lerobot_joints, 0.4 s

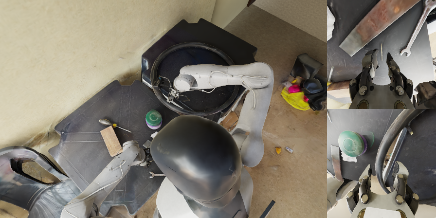R joints -125 36 118 -103 24 8 47, 458 -313 162, 29 13 -95, 39 -92 -1, 62. L joints 7 -63 10 -102 33 -41 -54, 296 17 33, -13 -23 -97, -86 50 -1, 21. Camera 59 127 1198, 32 -31 -90, -69 -72 0
{"right_j1.pos": -125.4, "right_j2.pos": 35.5, "right_j3.pos": 117.7, "right_j4.pos": -103.0, "right_j5.pos": 23.6, "right_j6.pos": 7.8, "right_j7.pos": 46.6, "right_grip.pos": 51, "left_j1.pos": 7.4, "left_j2.pos": -62.7, "left_j3.pos": 10.2, "left_j4.pos": -102.3, "left_j5.pos": 33.0, "left_j6.pos": -40.6, "left_j7.pos": -54.0, "left_grip.pos": 18}

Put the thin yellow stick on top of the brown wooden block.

{"right_j1.pos": -125.4, "right_j2.pos": 35.5, "right_j3.pos": 117.7, "right_j4.pos": -103.0, "right_j5.pos": 23.6, "right_j6.pos": 7.8, "right_j7.pos": 46.6, "right_grip.pos": 53, "left_j1.pos": 6.4, "left_j2.pos": -63.6, "left_j3.pos": 13.2, "left_j4.pos": -101.2, "left_j5.pos": 34.5, "left_j6.pos": -39.5, "left_j7.pos": -50.8, "left_grip.pos": 17}
